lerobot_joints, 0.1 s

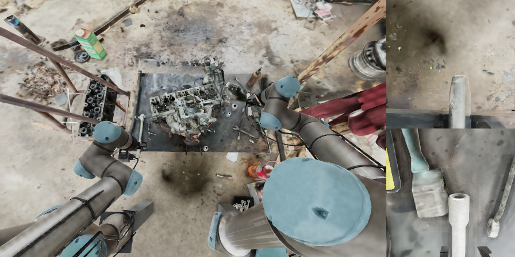R joints 69 -65 108 -147 -85 -19, 642 -380 59, 26 0 -97, 1 100 0, 29. L joints 62 -85 138 -144 -90 -29, 389 250 18, 0 0 -100, -3 100 0, 34. Camera 256 -36 792, 31 -1 -95, 2 -100 2
{"right_j1.pos": 69.4, "right_j2.pos": -65.1, "right_j3.pos": 108.2, "right_j4.pos": -147.4, "right_j5.pos": -85.1, "right_j6.pos": -19.4, "right_grip.pos": 33, "left_j1.pos": 62.3, "left_j2.pos": -85.1, "left_j3.pos": 138.5, "left_j4.pos": -143.5, "left_j5.pos": -90.3, "left_j6.pos": -29.0, "left_grip.pos": 39}

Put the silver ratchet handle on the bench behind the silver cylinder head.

{"right_j1.pos": 69.4, "right_j2.pos": -65.1, "right_j3.pos": 108.2, "right_j4.pos": -147.4, "right_j5.pos": -85.1, "right_j6.pos": -19.4, "right_grip.pos": 34, "left_j1.pos": 63.3, "left_j2.pos": -84.7, "left_j3.pos": 135.8, "left_j4.pos": -141.1, "left_j5.pos": -90.3, "left_j6.pos": -28.0, "left_grip.pos": 37}
